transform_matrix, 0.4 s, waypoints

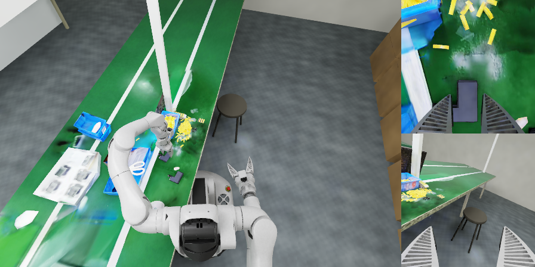R 370 -244 190, 94 4 -34, 14 -95 29, 118. L 522 205 31, 0 0 -100, -47 -88 0, 51. Camera -166 2 1334, 55 -2 -84, -3 -100 0
right matrix: 0.313 0.142 0.939 0.370 0.321 -0.946 0.036 -0.244 0.894 0.290 -0.342 0.190; gripper: 0.118
left matrix: 0.884 -0.467 0.002 0.522 -0.467 -0.884 -0.003 0.205 0.003 0.002 -1.000 0.031; gripper: 0.051

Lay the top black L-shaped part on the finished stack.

left matrix: 0.885 -0.465 0.002 0.522 -0.465 -0.885 -0.004 0.204 0.004 0.003 -1.000 0.025; gripper: 0.052
